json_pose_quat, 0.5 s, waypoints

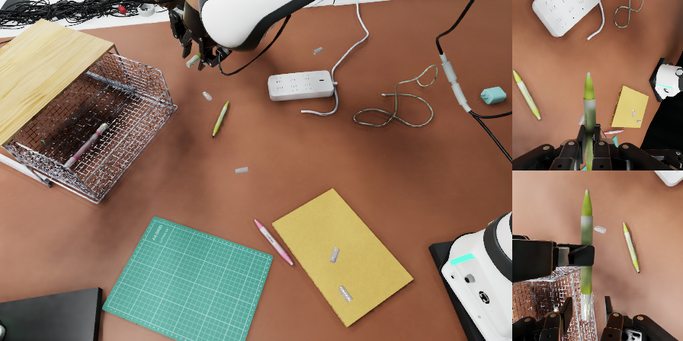R 461 13 246, 26 31 -92, -60 -69 -40, 40. L 512 -18 241, -53 -48 -70, -46 -54 71, 12. Camera -133 -55 716, 53 -5 -85, -13 -99 -3
{"right": {"position": [0.461, 0.013, 0.246], "rotation": [0.193, -0.918, 0.340, -0.069], "gripper": 0.040}, "left": {"position": [0.512, -0.018, 0.241], "rotation": [0.346, 0.859, -0.336, -0.171], "gripper": 0.012}}

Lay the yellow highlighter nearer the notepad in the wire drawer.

{"right": {"position": [0.443, 0.004, 0.266], "rotation": [0.184, -0.912, 0.360, -0.062], "gripper": 0.039}, "left": {"position": [0.512, -0.018, 0.246], "rotation": [0.345, 0.860, -0.337, -0.169], "gripper": 0.000}}
